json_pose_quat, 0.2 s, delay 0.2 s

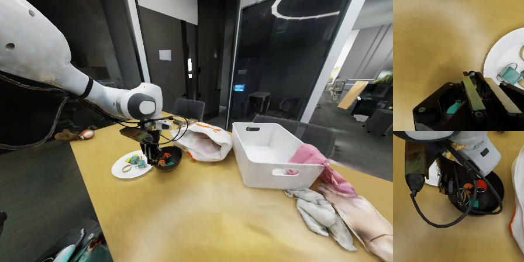R 416 31 93, -21 6 -98, 17 99 2, 14. Camera 108 -329 471, 82 33 -46, 36 -93 -2
{"arm": {"position": [0.416, 0.031, 0.093], "rotation": [0.110, -0.082, -0.990, -0.020], "gripper": 0.014}}

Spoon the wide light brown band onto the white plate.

{"arm": {"position": [0.418, 0.021, 0.085], "rotation": [0.105, -0.066, -0.992, -0.011], "gripper": 0.000}}
